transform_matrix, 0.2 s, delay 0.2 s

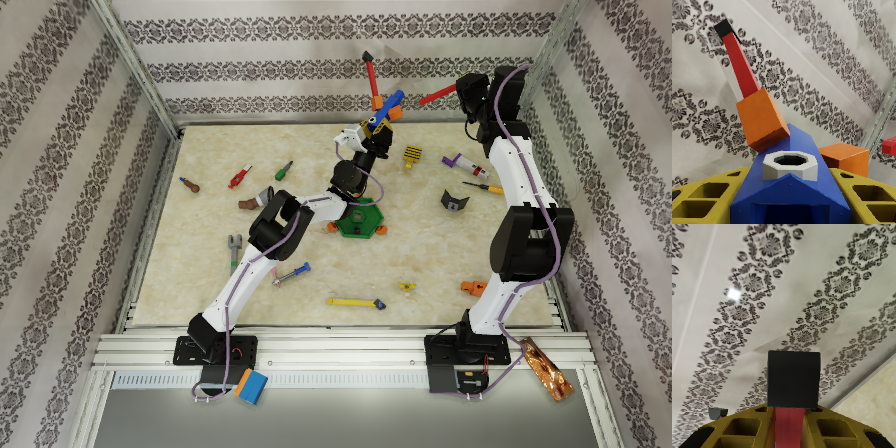R 561 -306 336, 95 16 -28, -18 -45 -87, 12. L 540 -107 233, 82 -38 43, -56 -69 46, 38. Camera -173 -11 966, 49 2 -87, 0 -100 -2
right matrix: 0.269 -0.180 0.946 0.561 -0.877 -0.452 0.163 -0.306 0.399 -0.873 -0.279 0.336; gripper: 0.012
left matrix: -0.123 -0.563 0.817 0.540 0.620 -0.687 -0.380 -0.107 0.775 0.460 0.433 0.233; gripper: 0.038

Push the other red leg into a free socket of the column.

right matrix: 0.261 -0.184 0.948 0.561 -0.879 -0.451 0.154 -0.302 0.399 -0.873 -0.279 0.333; gripper: 0.007
left matrix: -0.122 -0.564 0.817 0.540 0.620 -0.686 -0.381 -0.107 0.775 0.459 0.433 0.233; gripper: 0.000
